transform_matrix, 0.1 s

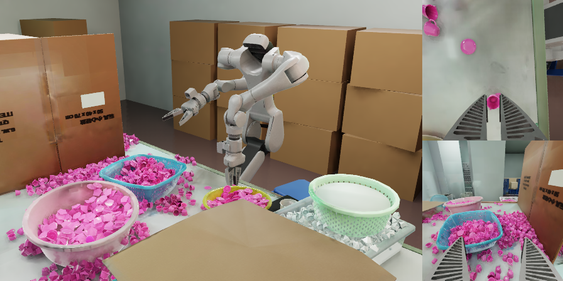R 365 -262 260, 95 -1 -32, -1 -100 -1, 119. L 387 174 38, 0 -1 -100, -100 8 0, 26. Camera 1677 1212 867, -69 -63 -34, -67 74 0
right matrix: 0.322 -0.012 0.947 0.365 -0.012 -1.000 -0.009 -0.262 0.947 -0.008 -0.323 0.260; gripper: 0.119
left matrix: -0.078 -0.997 -0.004 0.387 -0.997 0.078 -0.009 0.174 0.009 0.003 -1.000 0.038; gripper: 0.026

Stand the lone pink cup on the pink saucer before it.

left matrix: -0.137 -0.991 -0.003 0.378 -0.990 0.137 -0.018 0.185 0.018 0.000 -1.000 0.032; gripper: 0.020
